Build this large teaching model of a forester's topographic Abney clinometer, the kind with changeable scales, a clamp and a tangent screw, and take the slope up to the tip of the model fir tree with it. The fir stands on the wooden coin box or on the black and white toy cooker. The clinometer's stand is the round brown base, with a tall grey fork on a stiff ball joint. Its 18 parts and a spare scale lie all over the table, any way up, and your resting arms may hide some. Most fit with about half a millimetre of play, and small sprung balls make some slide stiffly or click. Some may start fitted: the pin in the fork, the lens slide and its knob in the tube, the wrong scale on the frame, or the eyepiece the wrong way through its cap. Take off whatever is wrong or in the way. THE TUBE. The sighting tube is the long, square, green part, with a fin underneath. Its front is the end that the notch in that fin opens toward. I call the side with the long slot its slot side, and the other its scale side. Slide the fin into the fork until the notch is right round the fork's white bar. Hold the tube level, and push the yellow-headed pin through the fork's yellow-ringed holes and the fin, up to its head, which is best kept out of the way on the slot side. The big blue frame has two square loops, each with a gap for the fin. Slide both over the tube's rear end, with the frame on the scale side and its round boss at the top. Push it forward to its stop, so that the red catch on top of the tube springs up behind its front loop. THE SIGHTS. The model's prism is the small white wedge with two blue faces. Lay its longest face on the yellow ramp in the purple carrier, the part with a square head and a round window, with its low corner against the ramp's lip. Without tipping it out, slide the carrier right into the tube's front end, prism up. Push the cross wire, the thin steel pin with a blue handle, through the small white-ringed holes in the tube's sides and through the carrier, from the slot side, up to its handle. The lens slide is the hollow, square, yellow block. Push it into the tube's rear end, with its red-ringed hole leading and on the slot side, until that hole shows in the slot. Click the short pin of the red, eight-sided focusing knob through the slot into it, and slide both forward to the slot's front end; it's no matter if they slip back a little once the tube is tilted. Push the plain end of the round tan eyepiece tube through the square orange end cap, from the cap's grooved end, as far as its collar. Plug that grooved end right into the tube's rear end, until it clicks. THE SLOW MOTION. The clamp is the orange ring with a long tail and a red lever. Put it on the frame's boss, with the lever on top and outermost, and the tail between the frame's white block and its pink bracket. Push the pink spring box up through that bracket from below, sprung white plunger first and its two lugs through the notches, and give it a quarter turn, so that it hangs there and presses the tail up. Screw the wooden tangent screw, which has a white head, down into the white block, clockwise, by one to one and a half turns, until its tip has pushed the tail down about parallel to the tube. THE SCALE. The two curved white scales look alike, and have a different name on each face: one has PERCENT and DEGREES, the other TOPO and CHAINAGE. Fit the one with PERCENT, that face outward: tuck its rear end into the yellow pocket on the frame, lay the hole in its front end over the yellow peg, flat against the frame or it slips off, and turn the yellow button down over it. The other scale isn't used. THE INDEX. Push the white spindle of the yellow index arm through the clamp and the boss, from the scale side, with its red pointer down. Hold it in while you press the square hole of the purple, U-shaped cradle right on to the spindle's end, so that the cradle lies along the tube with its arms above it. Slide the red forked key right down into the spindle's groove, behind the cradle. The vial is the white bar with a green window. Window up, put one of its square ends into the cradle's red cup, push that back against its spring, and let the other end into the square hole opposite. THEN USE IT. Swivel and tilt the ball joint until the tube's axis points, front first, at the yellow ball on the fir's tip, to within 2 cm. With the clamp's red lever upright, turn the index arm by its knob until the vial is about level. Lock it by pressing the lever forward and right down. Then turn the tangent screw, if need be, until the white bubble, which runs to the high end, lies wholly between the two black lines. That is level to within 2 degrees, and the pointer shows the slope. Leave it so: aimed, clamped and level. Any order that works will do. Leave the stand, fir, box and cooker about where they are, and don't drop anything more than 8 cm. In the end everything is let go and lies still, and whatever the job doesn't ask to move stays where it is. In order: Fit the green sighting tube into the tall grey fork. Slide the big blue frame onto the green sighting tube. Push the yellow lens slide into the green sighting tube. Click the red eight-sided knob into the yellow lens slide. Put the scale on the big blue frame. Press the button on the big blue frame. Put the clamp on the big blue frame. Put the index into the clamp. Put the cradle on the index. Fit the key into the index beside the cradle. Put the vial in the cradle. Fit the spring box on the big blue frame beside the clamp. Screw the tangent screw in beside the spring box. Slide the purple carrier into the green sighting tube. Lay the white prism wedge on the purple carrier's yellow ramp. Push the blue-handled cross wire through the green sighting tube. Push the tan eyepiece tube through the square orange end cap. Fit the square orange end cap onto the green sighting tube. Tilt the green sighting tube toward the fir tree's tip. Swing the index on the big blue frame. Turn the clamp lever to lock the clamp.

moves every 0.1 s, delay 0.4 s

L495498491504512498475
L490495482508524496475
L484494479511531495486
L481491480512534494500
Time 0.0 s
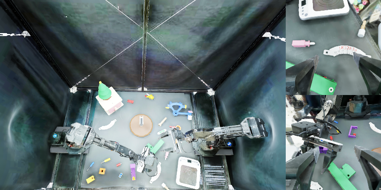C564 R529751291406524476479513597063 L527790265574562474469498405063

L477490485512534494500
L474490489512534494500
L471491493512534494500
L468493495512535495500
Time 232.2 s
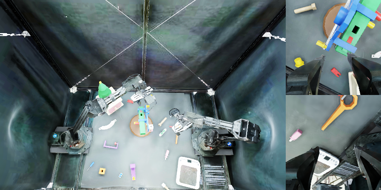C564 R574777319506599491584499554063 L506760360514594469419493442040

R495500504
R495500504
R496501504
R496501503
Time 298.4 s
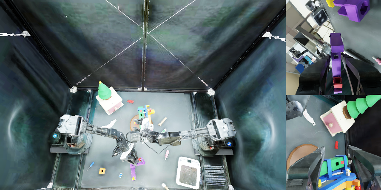C564 R490740324434555551503434575042 L498784264549552430532564570017

R526470543504491517500
R528478531504490514500
R527483522503490511500
R532491514503489508500
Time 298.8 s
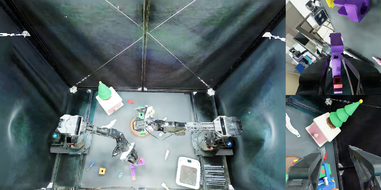C564 R493728340420536547512433573042 L498784264549552430532564570017

R538496510502488506500
R539499507502488506500
R539507500501488502500
R539514493499488500500
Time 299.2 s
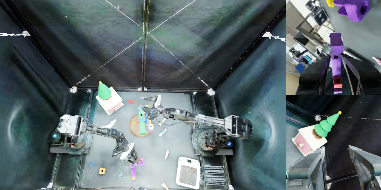C564 R502719350410520538514430570042 L498784264549552430532564570017

R539518488498487499500
R527517492498491499500
R522524493496492498500
R519535489495492497500
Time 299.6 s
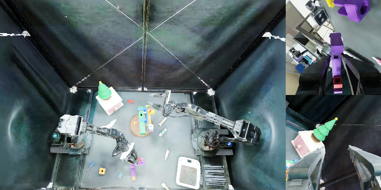C564 R516716350404513524508428569042 L498784264549552430532564570017

R520538489495492497500
R512543494494495498500
R503546498494497499500
R498550501493499499500
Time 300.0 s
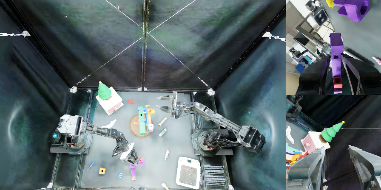C564 R525721345402514511498427569042 L498784264549552430532564570017

R499538503493500499500
R501535505493502500500
R502534505494503500500
R503534506494503499500
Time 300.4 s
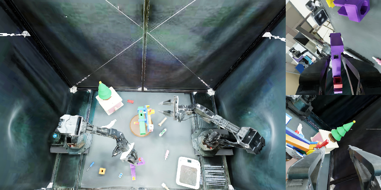C564 R528734343401515505492427568042 L498784264549552430532564570017

R502530505494503499500
R502523505494503499500
R503521505494503499500
R503520504495503500500
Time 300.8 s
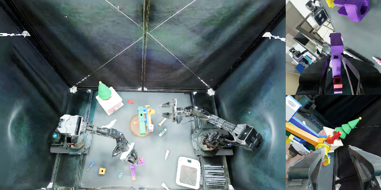C564 R528742343401515505492427568042 L498784264549552430532564570017

R503520504496503499500
R504520504495503499500
R504519504495503499500
R504520504495503499500
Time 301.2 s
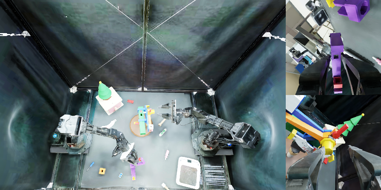C564 R528746343401515506493428569042 L498784264549552430532564570017

R503518503495503499500
R503515503495502499500
R502512502495502499500
R502511502496502499500
